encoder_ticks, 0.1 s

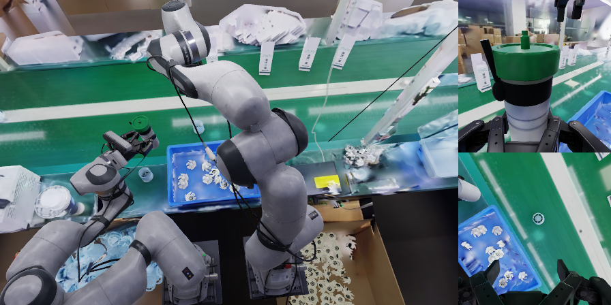R joints 27 16 -4 -85 -1 102 -39, 601 79 385, 3 -3 -100, 88 -48 3, 89. L joints -53 -72 98 -151 -17 162 109, 502 293 238, 74 -63 -24, -65 -76 1, 53. Camera -140 -3 1189, 48 -3 -88, -10 -100 -2
2358,2230,2000,1075,2036,3209,1604,89,1448,1231,3163,330,1851,3888,3294,53

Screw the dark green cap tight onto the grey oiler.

2358,2230,2000,1075,2037,3214,1603,89,1543,1265,3146,293,1861,3845,3290,14
